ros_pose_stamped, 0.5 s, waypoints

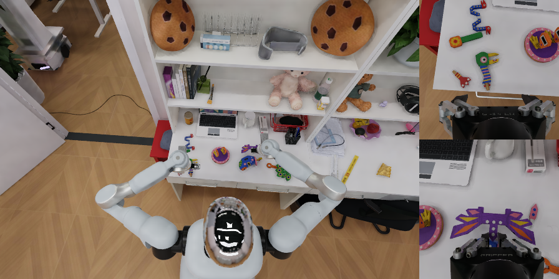R 584 -236 101, 38 11 -92, 6 -99 -9, 16. L 435 178 173, 26 -7 -96, -2 -100 7, 102. Camera -86 42 1442, 49 1 -87, 0 -100 -1
right_pose: {position: {x: 0.5839, y: -0.2357, z: 0.1009}, orientation: {x: -0.979, y: -0.020, z: -0.195, w: 0.052}}
right_gripper: {position: 0.0160}
left_pose: {position: {x: 0.4346, y: 0.1781, z: 0.1733}, orientation: {x: 0.990, y: -0.005, z: 0.133, w: 0.036}}
left_gripper: {position: 0.1018}

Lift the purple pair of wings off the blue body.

right_pose: {position: {x: 0.6239, y: -0.2255, z: 0.0459}, orientation: {x: -0.981, y: -0.080, z: -0.176, w: 0.024}}
right_gripper: {position: 0.0000}
left_pose: {position: {x: 0.4350, y: 0.1788, z: 0.1736}, orientation: {x: 0.990, y: -0.005, z: 0.133, w: 0.035}}
